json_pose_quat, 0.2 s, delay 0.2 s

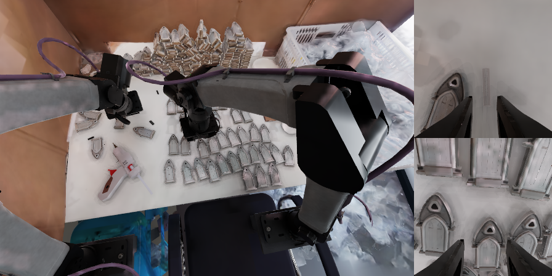R 298 -40 44, -2 -2 -100, 14 -99 2, 35. L 434 192 47, 46 13 -88, 24 -97 -2, 21. Camera 72 -1 548, 40 -12 -91, -15 -99 6
{"right": {"position": [0.298, -0.040, 0.044], "rotation": [0.011, 0.997, 0.070, -0.010], "gripper": 0.035}, "left": {"position": [0.434, 0.192, 0.047], "rotation": [0.041, -0.963, -0.113, -0.242], "gripper": 0.021}}

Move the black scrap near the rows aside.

{"right": {"position": [0.318, 0.006, 0.054], "rotation": [0.004, 1.000, -0.021, -0.006], "gripper": 0.034}, "left": {"position": [0.413, 0.224, 0.061], "rotation": [0.041, -0.982, 0.048, -0.179]}}
